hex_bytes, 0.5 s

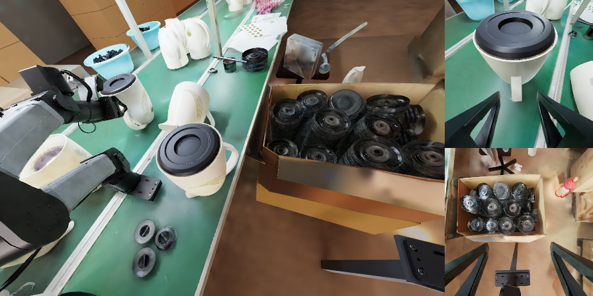R 516 119 224, 14 88 46, 95 1 -30, 98. L -438 288 437, -10 60 80, 99 0 13, 60. Camera 441, -13 79 59, 99 17 0

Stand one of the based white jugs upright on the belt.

8008008008008008000006C27BBA237FD8A8808820
